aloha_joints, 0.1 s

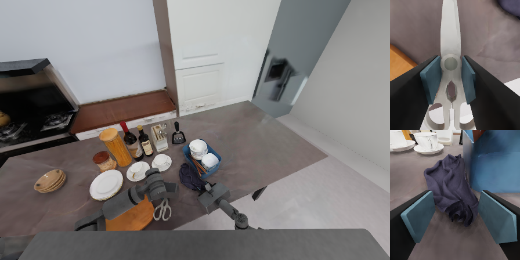R joints 105 -97 27 51 -60 -22 -99, 426 -34 44, 71 48 -51, 56 -83 1, 57. L joints -105 -98 152 -92 -4 103 -59, 360 165 76, 10 0 -99, -8 -100 -1, 26. Torso joints 208. Base. Camera 70 4 798, 75 1 -66, -1 -100 -1
[-1.826, -1.708, 2.658, -1.603, -0.074, 1.793, -1.031, 0.31, 1.830, -1.696, 0.474, 0.891, -1.039, -0.376, -1.719, 0.69, 0.208, 0.000, 0.000, 0.000]

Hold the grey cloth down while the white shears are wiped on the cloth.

[-1.833, -1.738, 2.633, -1.559, -0.067, 1.776, -0.921, 0.00, 1.844, -1.689, 0.431, 0.888, -1.045, -0.385, -1.662, 0.69, 0.208, 0.000, 0.000, 0.000]
